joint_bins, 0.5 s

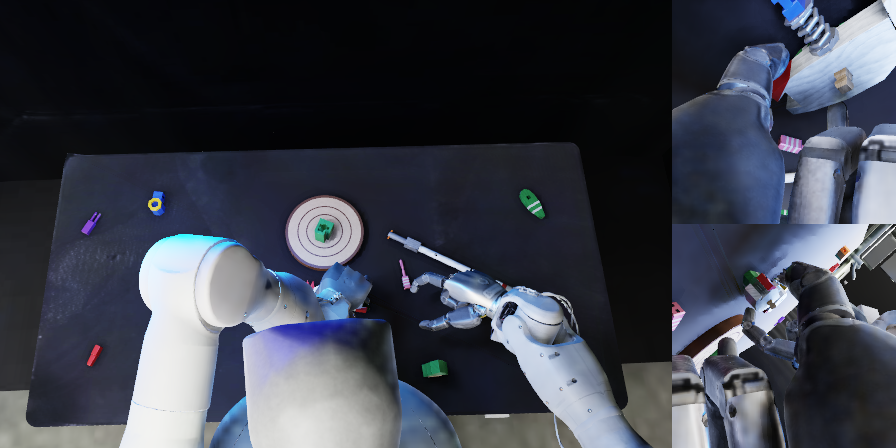R joints 2 -54 69 98 -107 14 23, 340 -175 59, -16 69 -71, -98 -16 6, 60, tips -54 -60 203, -53 -134 203, -26 -75 100, -5 -78 94, 13 -85 83. L joints 114 8 -63 103 -52 -33 -39, 362 -36 32, 5 1 -100, 97 -26 5, 48, tips -48 68 198, -47 125 199, -25 76 99, -4 79 94, 15 84 84. Camera 67 -8 1231, 36 0 -93, -1 -100 -1

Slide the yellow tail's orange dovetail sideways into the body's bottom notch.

129 108 128 130 127 125 136 159 128 128 128 128 128 128 128 128 128 128 128 128 128 128 128 131 127 129 131 129 129 128 134 128 128 128 128 128 128 128 128 128 128 128 128 128 128 128
